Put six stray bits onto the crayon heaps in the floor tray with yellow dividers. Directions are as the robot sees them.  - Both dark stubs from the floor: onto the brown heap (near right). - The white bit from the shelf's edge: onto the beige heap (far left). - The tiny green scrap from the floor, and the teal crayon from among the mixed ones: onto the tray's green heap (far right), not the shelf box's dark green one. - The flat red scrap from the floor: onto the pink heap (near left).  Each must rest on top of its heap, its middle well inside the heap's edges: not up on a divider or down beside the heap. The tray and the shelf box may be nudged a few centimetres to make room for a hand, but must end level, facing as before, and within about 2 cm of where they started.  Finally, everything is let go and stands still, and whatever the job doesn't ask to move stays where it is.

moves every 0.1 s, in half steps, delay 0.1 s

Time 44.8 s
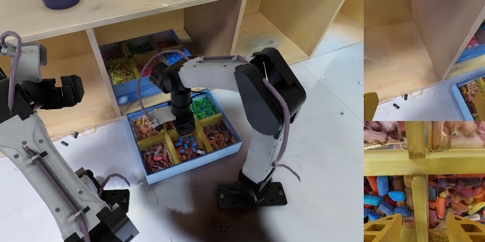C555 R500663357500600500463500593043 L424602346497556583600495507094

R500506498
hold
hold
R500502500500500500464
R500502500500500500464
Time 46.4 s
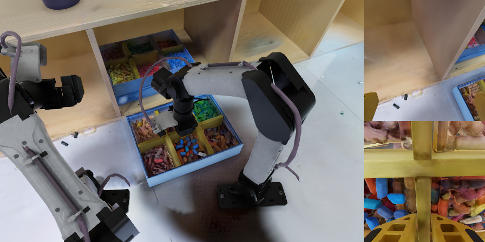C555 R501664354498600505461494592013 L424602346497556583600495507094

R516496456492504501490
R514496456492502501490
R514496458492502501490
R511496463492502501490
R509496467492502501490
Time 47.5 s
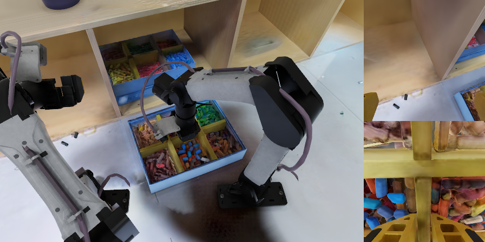C555 R503664350500600505461496592013 L424602346497556583600495507094

R499500494490502499490
R499500494492502501490
R499500496492502501490
R499500494492502501490
R497500494492502501490
R497500494492502501490
R499500494492502501490
R499500494494502501490
R499500494494502501490
R499500494492502501490
R499502494492502501490
R499500494494502501490
R499500494494502501490
R499500494492502501522
R499500496492502501522
R499500496494502503516
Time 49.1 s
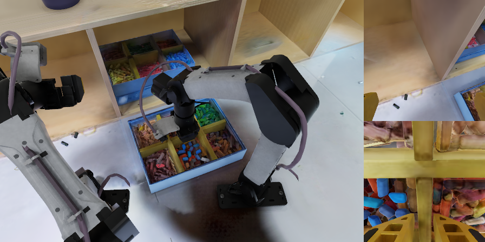C555 R503665349502600502461499592025 L424602346497556583600495507094

R496496499
R496494499
R498494500
R493474505501502506500
R486454510505502511500
R484436512507502511500
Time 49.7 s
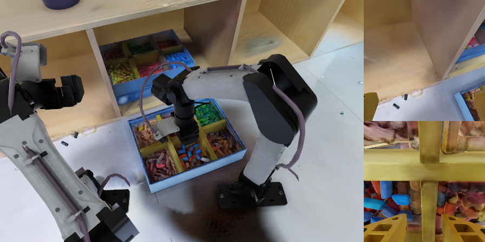C555 R504665349503600500461501592033 L424602346497556583600495507094

R482418516508502513500
R484404528503508519500
R488400541499512524500
R486428589496538540500
R483456625493562553500
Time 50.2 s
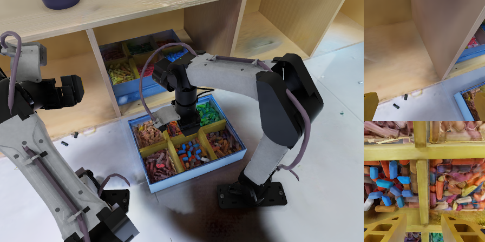C555 R504653352498600499466501594033 L424602346497556583600495507094

R491486626490578561493
R495504606485584565493
R493486594492584572500
R496472588498586574500
R499468593508588572500
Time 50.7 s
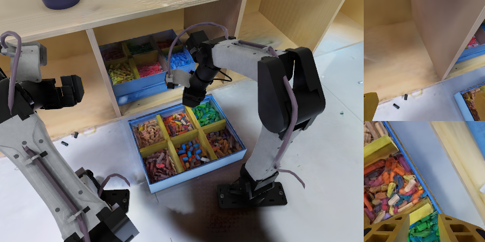C555 R504652380461591514517492598027 L424602346497556583600495507094

R507466596513592566500
R512492588508586556500
R515522583501578549500
R510548560499564538500
R507572539496554530500
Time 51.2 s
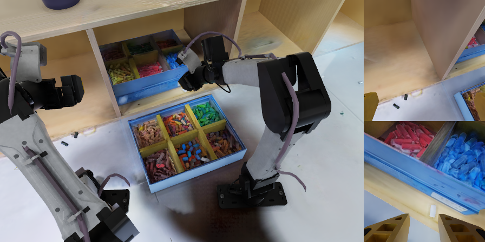C555 R502650403445564554565491576027 L424602346497556583600495507094

R510568517492538517500
R509552507489524509500
R509528505493516505500
R507514505497510504500
R506508503498508502500
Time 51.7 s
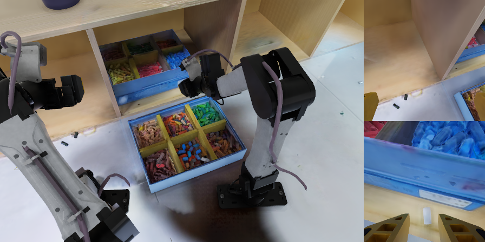C555 R503661406450560563578499563027 L424602346497556583600495507094

R504504503498506502500
R503502505
R502500502
hold
hold
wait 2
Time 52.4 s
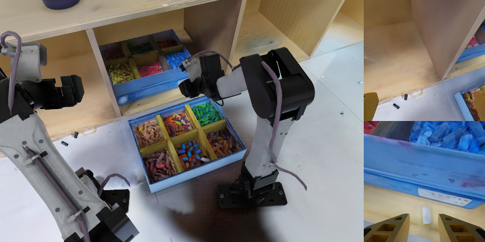C555 R504662406451560563579499562027 L424602346497556583600495507094

hold
hold
hold
hold
hold
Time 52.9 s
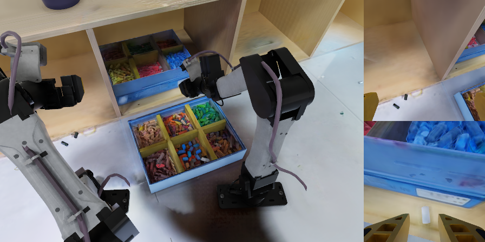C555 R504662406452560564580500560027 L424602346497556583600495507094

R499514504
R497526508
R497536508
R495538507
R495530509
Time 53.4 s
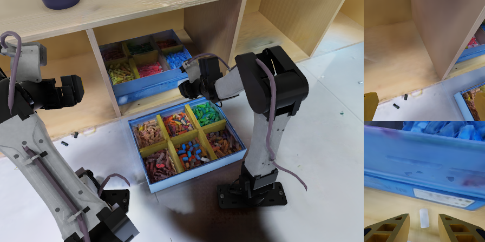C555 R503665408452560564580500560027 L424602346497556583600495507094

R492526511
R492518513
R492512515
R495514509
R495514505
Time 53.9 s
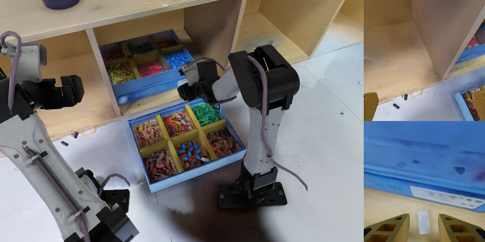C555 R502670409452559564580501560027 L424602346497556583600495507094

R497514504
R498512502
R498510500
R498510500
R498510500
R498510500
R498508500
R498508500
R497504504497498495500
R495500507495498495500
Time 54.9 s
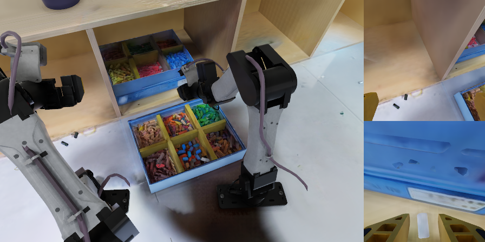C555 R502671410452559565581501559027 L424602346497556583600495507094

R495502505497498495500
R495502503
R495500503
R495500503
R497498504
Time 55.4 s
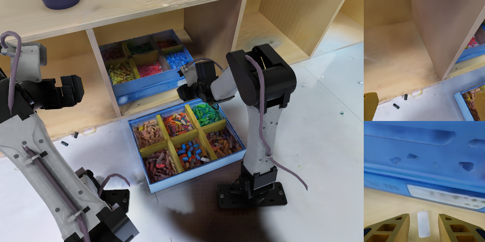C555 R502672410453562563581501559027 L424602346497556583600495507094

R497498504
R497498504
R497498504
R497498504
R497498504
R497498504
R497498504
R497496504
R497496504
R497496504
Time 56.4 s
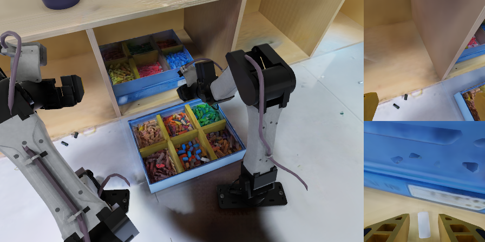C555 R502672410453562563580500560027 L424602346497556583600495507094

R499496504
R499496504
R500496502
R500496502
R500496502
R500496502
R500496502
R500496502
R500496502
R500496502
R500496502
R500496502
R500496502500500502479
R500496502500500502479
R500498502500500500492
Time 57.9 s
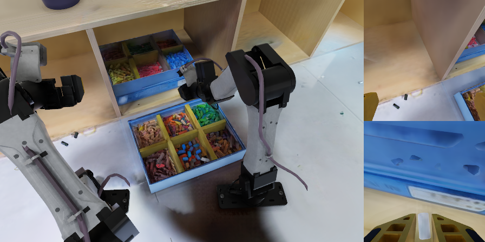C555 R502672410453562563580500560011 L424602346497556583600495507094

hold
hold
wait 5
R497456510506500503500
R493416519509500505500
R502378512513498506500
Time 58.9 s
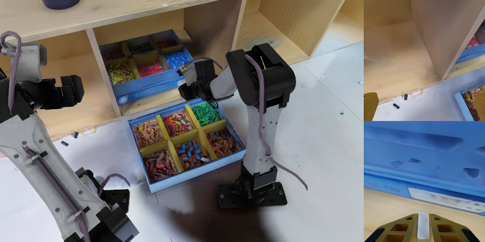C555 R502672410453564561580501560009 L424602346497556583600495507094

R511348506517496506500
R502354488513484506500
R493376479510474501500
R455416433503446494500
R420444390499422490500
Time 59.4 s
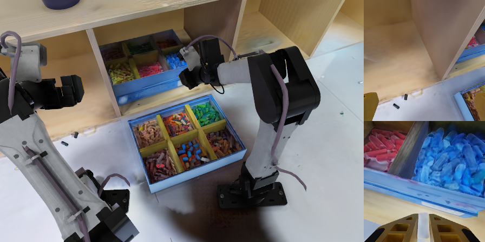C555 R502652406449565556575501567009 L424602346497556583600495507094

R405470368498402486500
R396486360498390484500
R406482364504386484500
R409484368508384485500
R415492373515390482500
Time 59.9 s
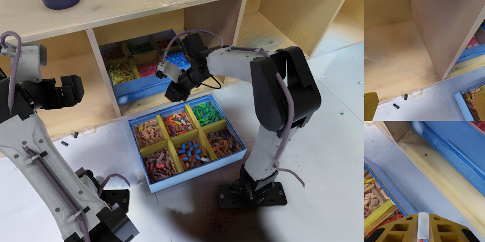C555 R486650379440579510523506597009 L424602346497556583600495507094

R418498380519396480500
R434522392518418486500
R450546406516436488500
R478568442507466491500
R494582469503488492500
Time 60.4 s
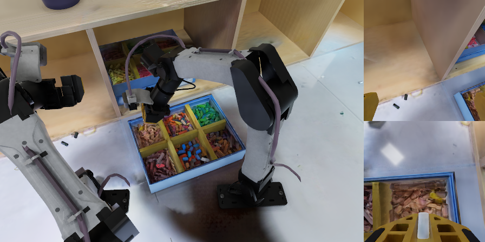C555 R470652355451585482465500594009 L424602346497556583600495507094

R512578484497498492500
R520564487495502489500
R516544486497500494500
R514532488497500494500
R514526486497500494500
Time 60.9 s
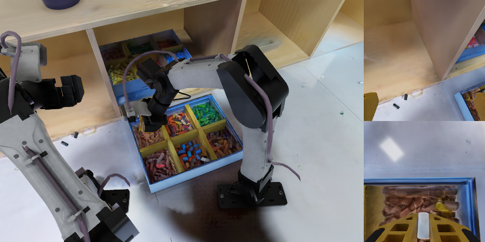C555 R469661354453586482462499593009 L424602346497556583600495507094

R512524488497500495500
R512522488497500495500
R512520486497500495500
R512520486495500495500
R512520486495500495500
R512520486497500495500
R512520486497500495500
R512520486497500495500
R512520488497500495500
R512518488497500495500
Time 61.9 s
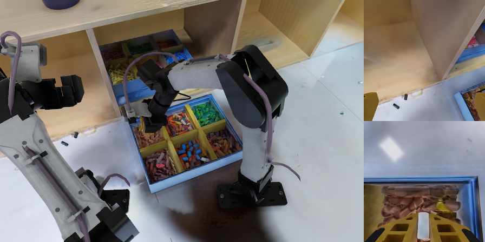C555 R470662354453587482462499593009 L424602346497556583600495507094

R510514489497500495500
R507512491
R507512491
R507512491
R507512491
R507512491
R507510491
R505508495
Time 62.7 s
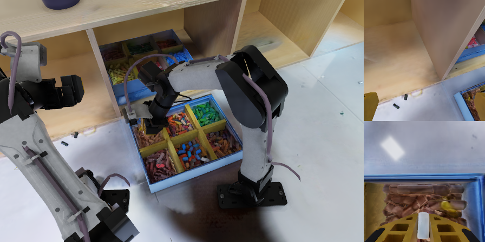C555 R471664353454587481462500593009 L424602346497556583600495507094

R503504496
hold
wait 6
R500500500500500500512
R500500500500500500512
R500500500500500500508
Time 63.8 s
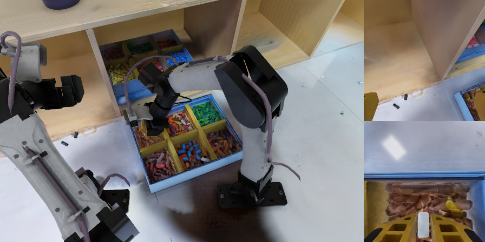C555 R471664352455587480462501592015 L424602346497556583600495507094

hold
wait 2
R493476507503500505500
R488452512507500507500
R488434511507500507500
R484416516509500511500
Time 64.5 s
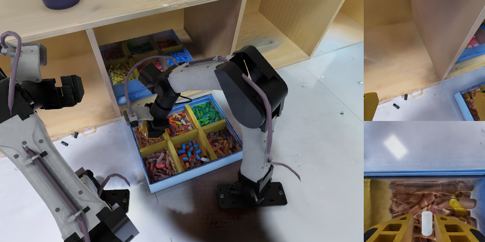C555 R472664351457588479462503592019 L424602346497556583600495507094

R495400523512500512500
R510392528514500512500
R548406519525498491511
R581424509534494472511
R612458505537498451519
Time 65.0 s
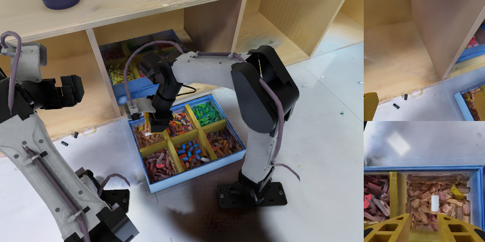C555 R478653349463591479462505592027 L424602346497556583600495507094

R630486510541500437514
R616510522540500447507
R605526531536500461500
R571546530524500475500
R541558524514498484500
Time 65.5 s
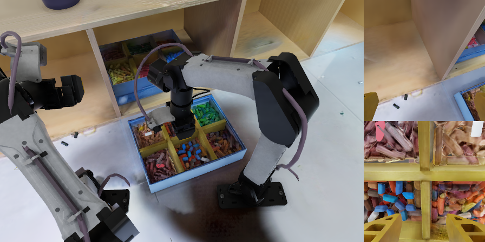C555 R499656348496600495462503592043 L424602346497556583600495507094

R522548517507498491500
R517538510503498494500
R507522505
R502512502
R502506502
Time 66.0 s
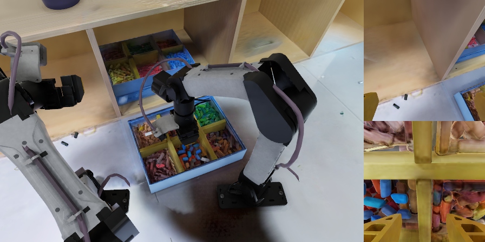C555 R502664349501600499461501592043 L424602346497556583600495507094

R503502505
R501500506
R501498506
R501498506
R501498506
R501498506
R501498506
R501498506
R501498506
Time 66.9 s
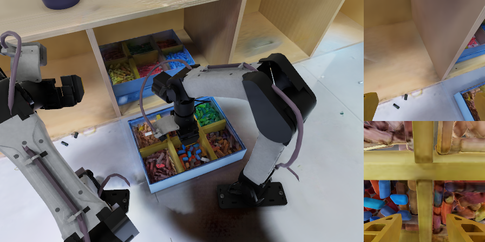C555 R503665349501600499461501592043 L424602346497556583600495507094

R499498504
hold
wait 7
R500498502500500500463
R500498502500500500464
R498498502500502500485
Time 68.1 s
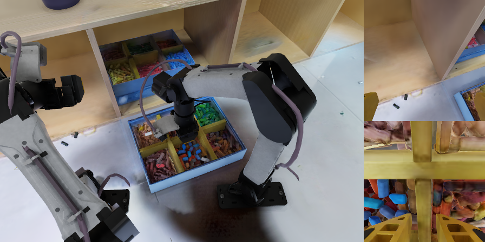C555 R503665350501600499461501592018 L424602346497556583600495507094

R498498500500500500495
R498498500500500500495
R500498502500500500495
R495488522
R491476539502500502490
R483474550
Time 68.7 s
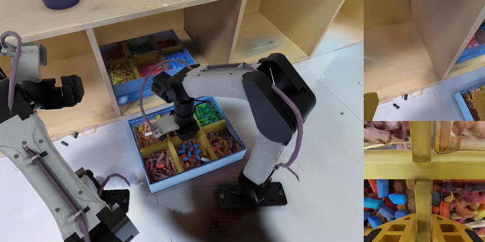C555 R503665350502600499461502592013 L424602346497556583600495507094

R480472560505500505490
R475472561507502507490
R473470565509502507490
R473470563511502510490
R473470561511502510490
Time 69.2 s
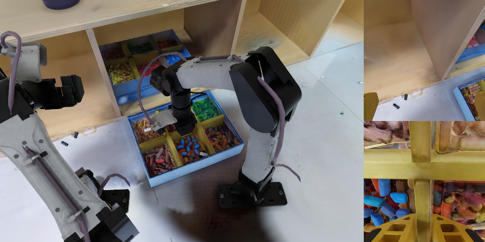C555 R502665355504600495461506592013 L424602346497556583600495507094

R477472551511502510490
R478472543511502510490
R482478528511502510490
R485482518511502508490
R486486512511502508490
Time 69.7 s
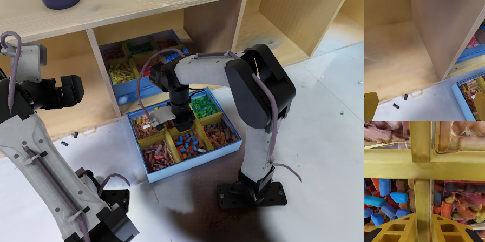C555 R501665358504600494461507592013 L424602346497556583600495507094

R489488507509502507490
R492492503509502507490
R494494499509502507490
R495498495507502505490
R495500491506502503490
R495500491
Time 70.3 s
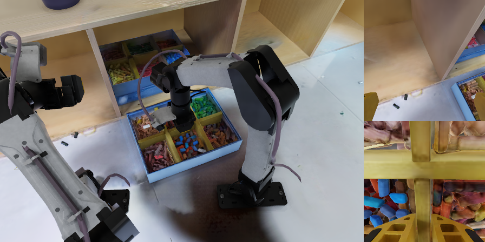C555 R501665358502600497461503592013 L424602346497556583600495507094

R497500494
R497500494
R497500494
R497500494
R497500494
R497500494
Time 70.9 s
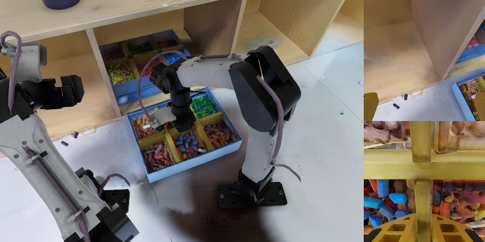C555 R501665358502600499461502592013 L424602346497556583600495507094

R497500494
R497500494
R497500494
R497500494
R497500494498502502522 L493512495499494504500
R497500494498502502522 L483526490499490508500
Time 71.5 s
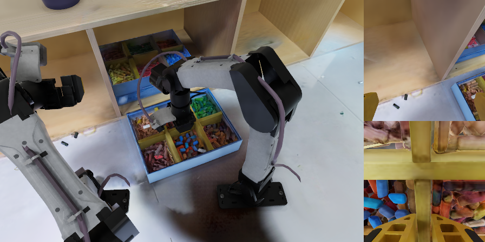C555 R500665358503600501461501592015 L424602346497556583600495507094

R492478501501502506516 L464576495478474499500
R489454509505500511500 L447620503458458486500
R490440511505498511500 L433648501441438474475
R488430511505498509500 L420656495431420470475
R512424514502500512500 L413650486432408468461
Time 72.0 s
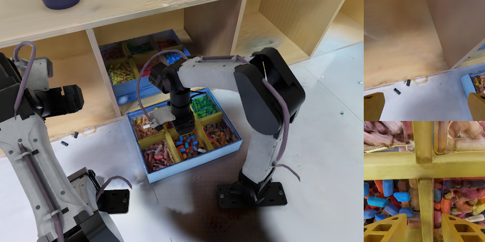C555 R500662357501600501463499593033 L419619347490572569597492523075

R539420513500504514500 L412642478434404467472
R586426506496536514500 L426636480443408460474
R621438501494566511500 L443632488452416453487
R632450496495588509500 L451624487462424454494
R624458493495598509500 L458618486470434455500
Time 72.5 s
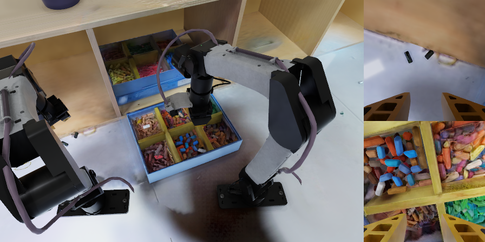C555 R515649357497600500487499599033 L406648347492597525569487571029

R609458497496602512500 L469600488479448465500
R605458496498604512500 L483588490486460470500
R600450504504604513500 L495564491493478481500
R597442511508604513500 L501550490496490487500
R597442511509604511500 L503532490497496494500
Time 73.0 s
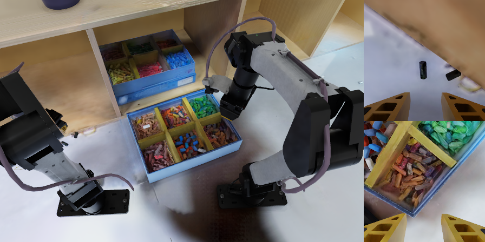C555 R540641357493600505556499583033 L400665347505599512546487588029

R597442511511604512500 L505526491497496494500
R608448511507604505500 L506518489497496495500
R618456508504604501500 L506516489497496495500
R620454509504602501500 L504514488497496495500
R622452507504598499500 L503512490497496495500
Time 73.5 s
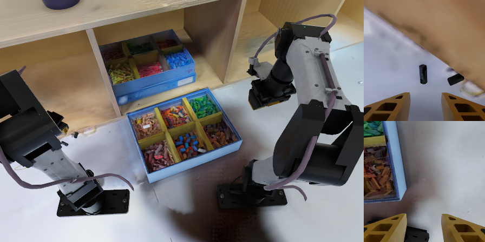C555 R562633358496599513597501524033 L400667347506599512545486588029

R620456509506586497500 L503512490497496495500
R619460513511576495500 L503512490
R597492501503560496500 L503512490
R577518495498546498500 L503512490
R548528490496522499500 L503512490
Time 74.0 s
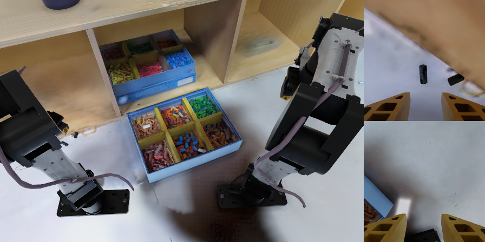C555 R582629360504598518595501469033 L400668347506599512545486588029

R530530488494506499500 L503512490
R511524491492500499500 L503512490
R505516497494498499500 L503510490
R505512497 L503506494
R507508495
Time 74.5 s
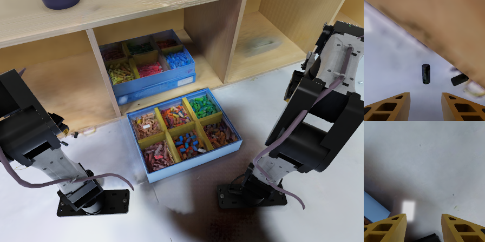C555 R586633360505598517593502462033 L400669346508599511544487589029

R507506495
R506504497
R506504497494496499500
R507504495494496499500
R509504495
R507502495
R507502495
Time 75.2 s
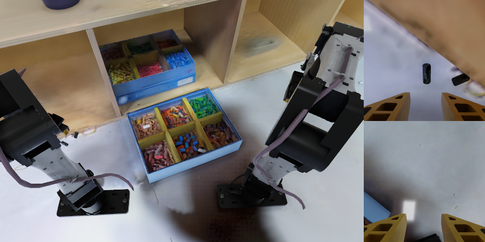C555 R586633360505598517592502462033 L401669345508599511544487589029

R507502495
R507502495
R509502495
R506502497
R506498497
R506496497
R506496497
R506496497
R506496497
R506496497
R505496497
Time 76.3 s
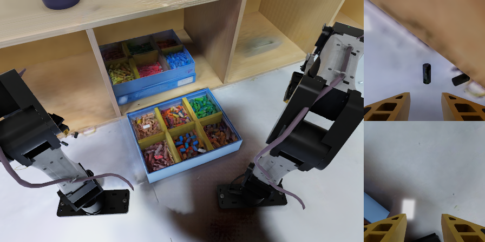C555 R586634359505599515593501462033 L401669345508599511543487589029

R504496501
R504494503
R504494501
R506494501
R504494503
R504494503 L498514502
R504494503 L494526503
R504494503 L496534501
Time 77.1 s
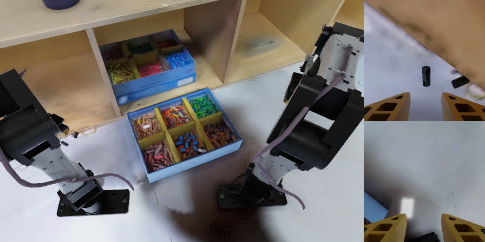C555 R586634359505599514593501463033 L400670346507599512543486589029

R504494503 L500534500
R504494503 L500528500
R504494503 L502524498
R504494503 L502516498
R504494503 L502510498
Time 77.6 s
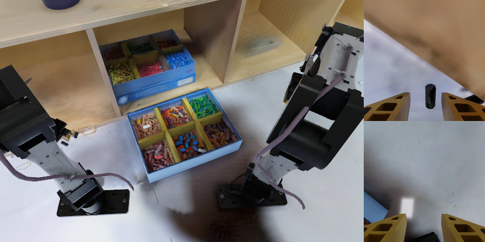C555 R586634359505599514593501463033 L399676346508599511543487589029

R504494503 L502508498
R504496503 L502506498
R502498500 L502506498
L502508498
L502508498
L502506498
L502506498
L502506498
L502508498500502500471
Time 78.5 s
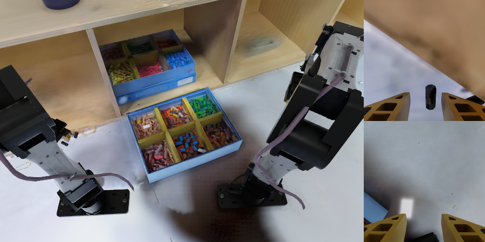C555 R586634359505599514593501464033 L399677346508599511543487589029

L502508498500502500471
L504504499498502498491
L504504499498502498492
L504504499498502498492
L504504499498502498492
L504504499
L504504499
L504504499
L504504499
L504504499
L504504499
L504504499
L504504499
L497476508502502502492
L490450515507502507492
L496414514505516511492
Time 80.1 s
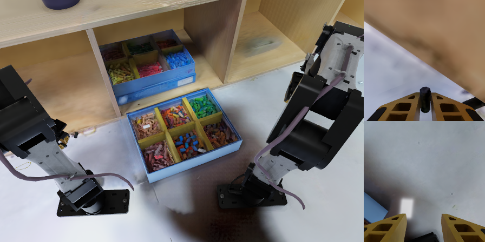C555 R586634359505599514593501464033 L400677346508599511543487589009

L499378520505530519492
L529358520511546524492
L565360515511558524492
L607404497507566519492
L629448486506568515492
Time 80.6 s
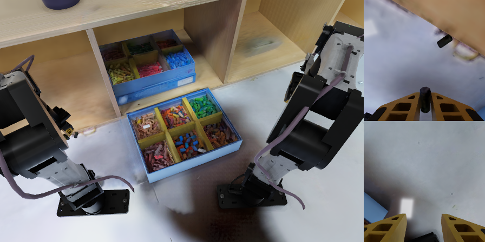C555 R586634359505599514593501464033 L412658344510599507562489578009

L644474482504572513492
L651488474500574512492
L654482499506574513492
L655476517512574512492
L657476520513572510492
